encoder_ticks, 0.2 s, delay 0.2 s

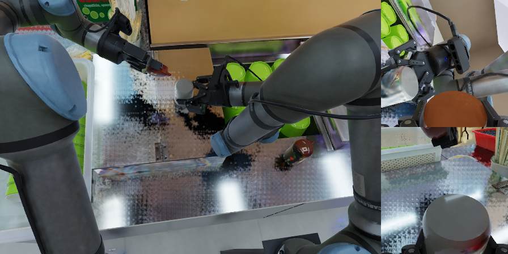R joints -69 -137 -123 44 129 -25, 557 -63 131, 38 81 -44, 91 -42 0, 63. L joints -85 -135 -70 -137 37 94, 563 9 255, -48 -86 -16, -34 2 94, 65. Camera 91 22 855, 42 -12 -90, -13 -99 7
1257,487,652,2545,3518,1767,63,1082,507,1246,492,2465,3113,65

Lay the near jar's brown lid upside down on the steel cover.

1250,491,645,2543,3523,1761,85,1069,512,1156,815,2489,3469,25
